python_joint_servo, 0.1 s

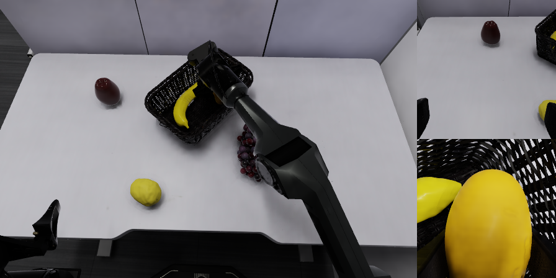R joints 36 152 -141 -25 64 12, 546 -33 61, 54 -9 -84, 37 -86 34, 58. L joints 3 -1 -29 -1 62 8, 122 297 235, 87 5 -49, 2 -100 -6, 100. Camera 24 -22 693, 47 2 -88, 4 -100 0
right.servo_j([0.637, 2.652, -2.467, -0.439, 1.110, 0.212])
right.gripper.move(0.058)
left.servo_j([0.057, -0.012, -0.515, -0.016, 1.090, 0.136])
left.gripper.move(0.100)

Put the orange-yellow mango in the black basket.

right.servo_j([0.635, 2.664, -2.467, -0.438, 1.092, 0.208])
right.gripper.move(0.017)
